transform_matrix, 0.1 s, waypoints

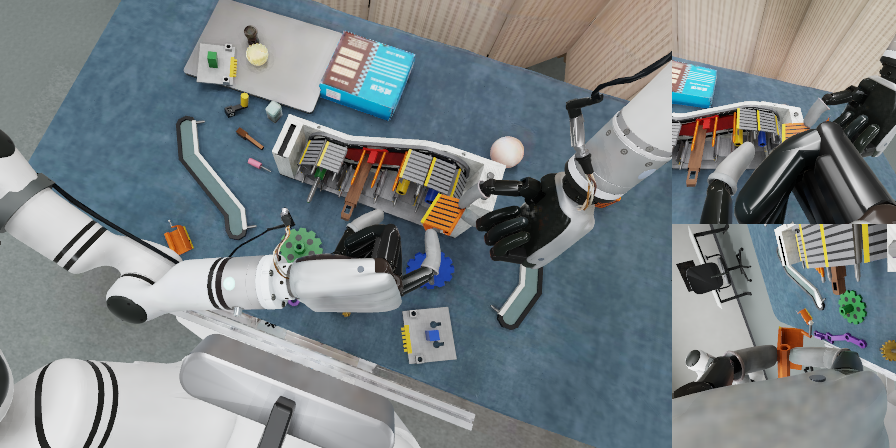R 328 -112 276, -1 90 -44, -25 -42 -87, 9, tips 4 102 114, -7 114 142, -14 81 85, -30 80 74, -46 82 66. L 260 -42 325, 81 -36 -46, -18 -90 39, 55, tips 10 87 133, 27 135 147, 22 86 74, 40 82 70, 57 84 62. Camera 138 -5 751, 24 8 -97, 33 -94 1
right matrix: 0.967 -0.254 -0.006 0.328 -0.106 -0.425 0.899 -0.112 -0.230 -0.869 -0.438 0.276; gripper: 0.009; thumb: 0.004 0.102 0.114; index: -0.007 0.114 0.142; middle: -0.014 0.081 0.085; ring: -0.030 0.080 0.074; little: -0.046 0.082 0.066
left matrix: 0.555 -0.175 0.813 0.260 0.235 -0.905 -0.356 -0.042 0.798 0.389 -0.461 0.325; gripper: 0.055; thumb: 0.010 0.087 0.133; index: 0.027 0.135 0.147; middle: 0.022 0.086 0.074; ring: 0.040 0.082 0.070; little: 0.057 0.084 0.062

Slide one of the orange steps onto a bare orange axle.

right matrix: 0.970 -0.243 0.004 0.341 -0.098 -0.377 0.921 -0.097 -0.223 -0.894 -0.390 0.291; gripper: 0.000; thumb: 0.004 0.101 0.115; little: -0.046 0.082 0.067
left matrix: 0.555 -0.168 0.815 0.260 0.243 -0.904 -0.351 -0.044 0.796 0.393 -0.461 0.326
